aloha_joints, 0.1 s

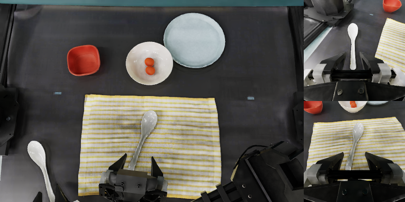R joints 26 66 -56 -45 108 120, -103 41 38, 80 -7 -60, -10 -99 -2, 61. L joints -50 39 5 13 105 -170, -181 262 28, 79 37 -50, 43 -90 2, 39. Camera -134 5 689, 28 1 -96, 2 -100 0
[-0.881, 0.675, 0.083, 0.229, 1.840, -2.967, 0.64, 0.461, 1.158, -0.975, -0.793, 1.885, 2.092, 1.00]

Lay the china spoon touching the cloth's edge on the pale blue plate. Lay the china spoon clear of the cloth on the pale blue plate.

[-0.885, 0.713, 0.104, 0.234, 1.825, -2.969, 0.62, 0.450, 1.198, -0.970, -0.802, 1.881, 2.103, 1.00]
